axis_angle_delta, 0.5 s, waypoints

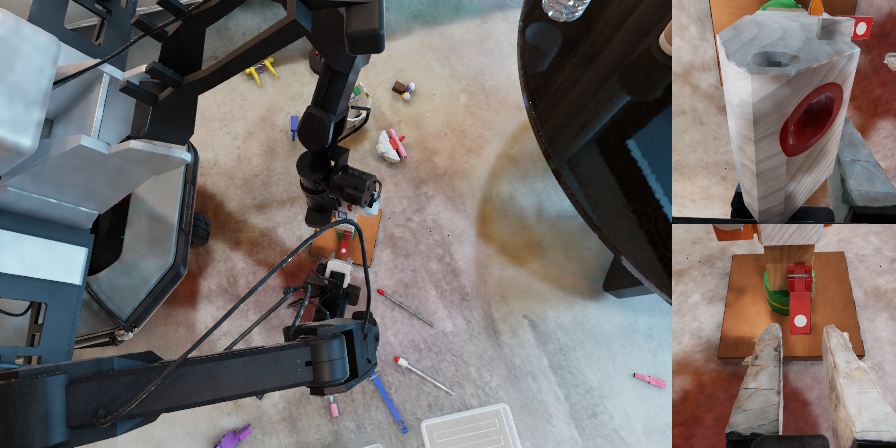R 306 -70 83, 20 91 -37, 97 -23 -2, 22. L 282 11 132, 12 -5 -99, -20 -98 3, 23. Camera 298 -308 987, 0 33 -94, 100 0 0

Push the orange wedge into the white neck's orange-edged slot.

right position: 0.0 0.0 0.0; gripper: 2.1
left position: -1.4 -0.2 2.8; rotation: -0.06 0.59 -0.81 0.7; gripper: 2.2
